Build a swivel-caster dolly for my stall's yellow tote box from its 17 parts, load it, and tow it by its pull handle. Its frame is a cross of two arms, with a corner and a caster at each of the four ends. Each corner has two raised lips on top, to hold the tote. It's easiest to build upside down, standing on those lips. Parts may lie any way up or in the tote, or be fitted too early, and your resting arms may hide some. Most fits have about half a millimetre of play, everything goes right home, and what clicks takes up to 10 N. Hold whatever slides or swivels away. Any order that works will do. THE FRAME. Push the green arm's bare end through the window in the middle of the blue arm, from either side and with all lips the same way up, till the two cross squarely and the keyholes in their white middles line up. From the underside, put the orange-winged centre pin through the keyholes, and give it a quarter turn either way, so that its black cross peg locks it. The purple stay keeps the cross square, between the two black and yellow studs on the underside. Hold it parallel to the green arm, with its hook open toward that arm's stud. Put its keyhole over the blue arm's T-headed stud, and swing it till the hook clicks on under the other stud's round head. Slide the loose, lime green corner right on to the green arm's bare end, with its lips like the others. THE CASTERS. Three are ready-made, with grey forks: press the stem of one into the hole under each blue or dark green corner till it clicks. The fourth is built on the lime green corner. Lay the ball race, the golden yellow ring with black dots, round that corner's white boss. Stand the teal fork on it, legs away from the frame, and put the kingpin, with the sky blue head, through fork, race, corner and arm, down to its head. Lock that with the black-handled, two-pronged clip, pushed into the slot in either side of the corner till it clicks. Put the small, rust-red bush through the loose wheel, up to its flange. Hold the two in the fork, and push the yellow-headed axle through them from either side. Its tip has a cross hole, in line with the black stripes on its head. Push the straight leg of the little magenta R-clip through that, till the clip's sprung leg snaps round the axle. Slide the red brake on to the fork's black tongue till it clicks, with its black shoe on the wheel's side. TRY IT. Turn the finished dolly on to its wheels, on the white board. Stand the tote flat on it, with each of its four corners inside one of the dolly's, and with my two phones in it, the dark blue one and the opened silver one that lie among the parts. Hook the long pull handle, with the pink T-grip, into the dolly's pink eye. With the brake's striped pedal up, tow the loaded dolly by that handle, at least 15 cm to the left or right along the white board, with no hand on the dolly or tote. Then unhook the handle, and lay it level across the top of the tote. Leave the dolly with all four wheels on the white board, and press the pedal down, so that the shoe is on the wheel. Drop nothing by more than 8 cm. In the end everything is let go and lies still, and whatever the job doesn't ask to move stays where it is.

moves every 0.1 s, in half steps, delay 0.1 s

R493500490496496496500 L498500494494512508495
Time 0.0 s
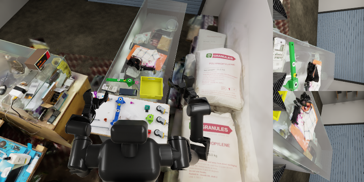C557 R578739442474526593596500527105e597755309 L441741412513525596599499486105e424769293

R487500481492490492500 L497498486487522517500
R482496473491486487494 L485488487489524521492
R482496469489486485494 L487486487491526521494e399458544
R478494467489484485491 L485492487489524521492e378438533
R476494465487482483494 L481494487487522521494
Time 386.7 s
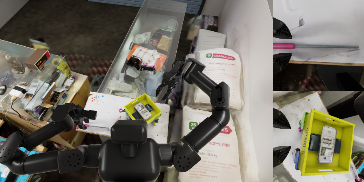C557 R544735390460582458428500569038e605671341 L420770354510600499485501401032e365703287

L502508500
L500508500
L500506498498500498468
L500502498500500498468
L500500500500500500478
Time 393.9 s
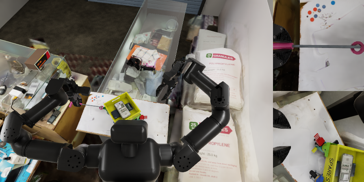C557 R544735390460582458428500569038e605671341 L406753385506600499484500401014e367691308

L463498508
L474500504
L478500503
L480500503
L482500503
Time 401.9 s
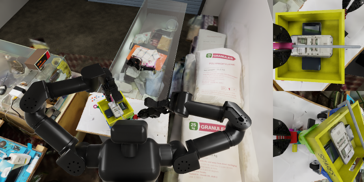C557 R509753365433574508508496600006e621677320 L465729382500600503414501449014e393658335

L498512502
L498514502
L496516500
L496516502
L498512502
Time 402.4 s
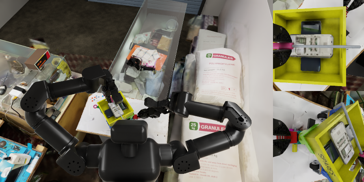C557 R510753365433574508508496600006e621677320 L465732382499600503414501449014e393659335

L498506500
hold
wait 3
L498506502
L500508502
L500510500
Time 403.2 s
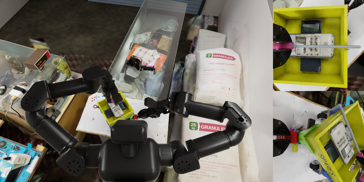C557 R510753365433574508508496600006e621677320 L464734382499600503414501448014e393660336

L500510500
L500506500
L498504500
L500500500
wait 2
L500498500
L500496500
hold
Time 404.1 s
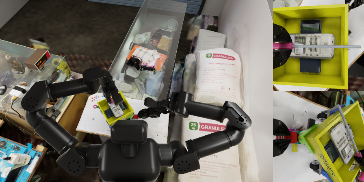C557 R510753365433574508508496600006e621677320 L464735382499600503414501448014e393660336

L500498500500500500514
L500498500500500500512
L500498500500500498510
hold
hold
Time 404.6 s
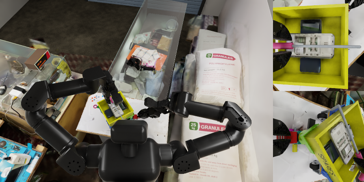C557 R510753365433574508508496600006e621677320 L464735382500600502415501448025e393660336

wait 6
L502474500
L502448498
L491436517
L482438533
L471442550
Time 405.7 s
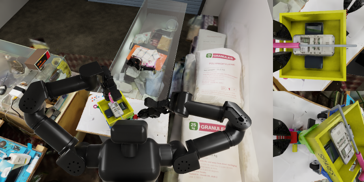C557 R510753365433574508508496600006e621677320 L462723385500600502414501448025e393658334

L462444562
L476470541
L493494516
hold
hold
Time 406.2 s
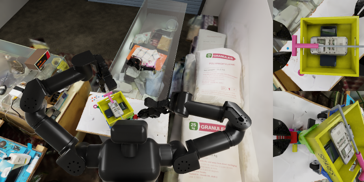C557 R510753365433574508508496600006e621677320 L458716393500600503415502448025e394658335

hold
R500506500
R500512500500500498500
R500510500
R500510500500498498500
R500512502
R500510502
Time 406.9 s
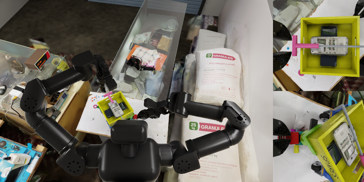C557 R510756365434575507507496600006e620677321 L458716393500600503415501448025e394658335

R500510502
R502512502
R502510502
R502512502
R502514504
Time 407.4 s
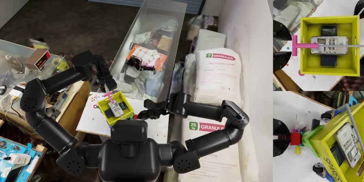C557 R510758365434575507506496600006e620677322 L458716393500600503415501448025e394658335

R502514502
R502514502
R500514504
R500514504
R500500500
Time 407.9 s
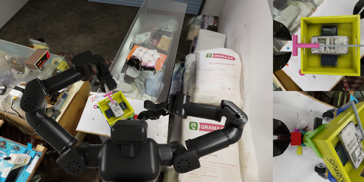C557 R510761366434575507507496600006e620678323 L458716393500600503415501448025e394658335

R500500500
hold
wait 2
R502484500
R506466500
R506452504
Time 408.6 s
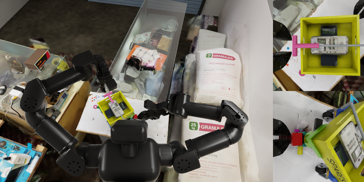C557 R511759365435576507507497600006e620678322 L458716393500600503415501448025e394658335

R504448506
R520444501504498500523
R538442498504498500523
R556440499504500502523
R564440498504502502513
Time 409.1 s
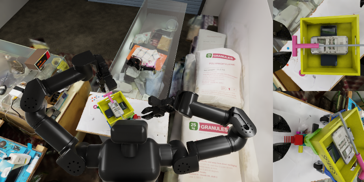C557 R518747364435576505505498600025e624680313 L458716393500600503415501448025e394658335

R536460502504502502507
R506482506
R500496502
hold
R500496500
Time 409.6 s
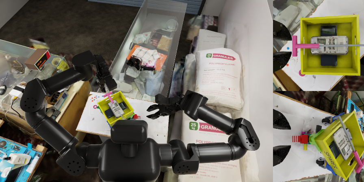C557 R524742363435575507506497600034e628688305 L458716393500600503415501448025e394658335

hold
hold
hold
hold
hold
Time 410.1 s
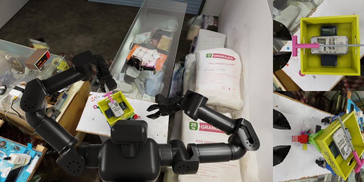C557 R524741363434575507506496600034e628689305 L458716393500600503415501448025e394658335

hold
hold
hold
hold
hold
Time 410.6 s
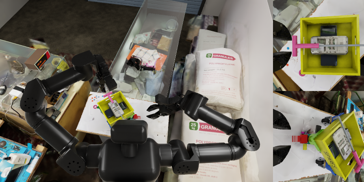C557 R524741363434575507506496600034e628689305 L458716393500600503415501448025e394658335

hold
hold
hold
hold
hold
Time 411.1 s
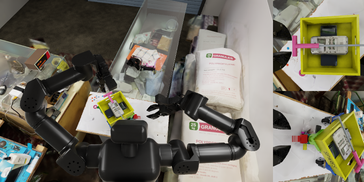C557 R524741363434575507506496600034e628689305 L458716393500600503415501448025e394658335

done
